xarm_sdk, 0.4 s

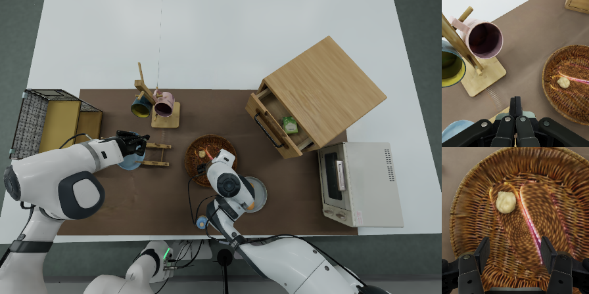R 513 64 101, 24 23 -94, 26 -95 -16, 64. L 602 305 277, 46 -35 -82, -61 -79 0, 0. Camera 465 13 868, 16 -1 -99, -1 -100 1
right.set_servo_cartesian([512.6, 64.3, 101.0, -170.4, -17.0, 12.6])
right.set_gripper_position(621)
left.set_servo_cartesian([602.2, 304.9, 276.8, -179.8, -35.0, -37.6])
left.set_gripper_position(3)

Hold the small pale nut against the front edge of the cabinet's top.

right.set_servo_cartesian([552.8, 100.1, 82.6, -177.8, -3.9, 14.1])
right.set_gripper_position(625)
left.set_gripper_position(0)
